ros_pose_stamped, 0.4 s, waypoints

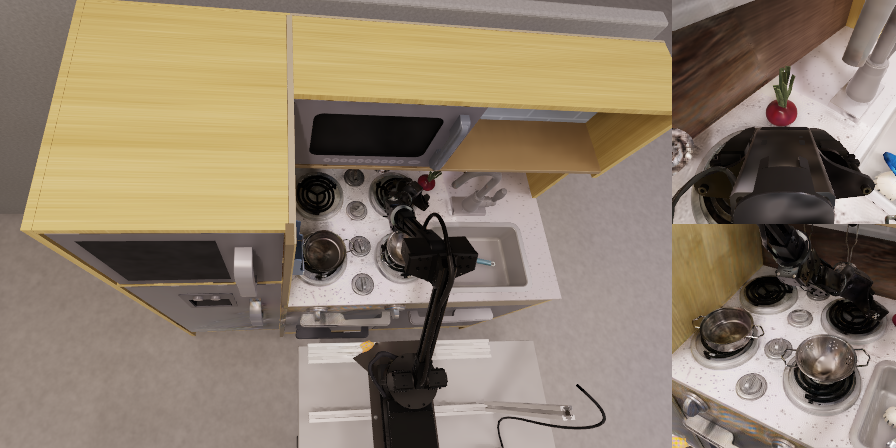R 432 -89 142, 55 -59 -59, -74 -67 -1, 48. Camera -1 250 1005, 37 -14 -92, -5 -99 13
pose: {position: {x: 0.4316, y: -0.0890, z: 0.1418}, orientation: {x: 0.816, y: -0.363, z: 0.414, w: 0.177}}
gripper: {position: 0.0477}

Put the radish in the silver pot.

pose: {position: {x: 0.4582, y: -0.1092, z: 0.1311}, orientation: {x: 0.796, y: -0.386, z: 0.423, w: 0.199}}
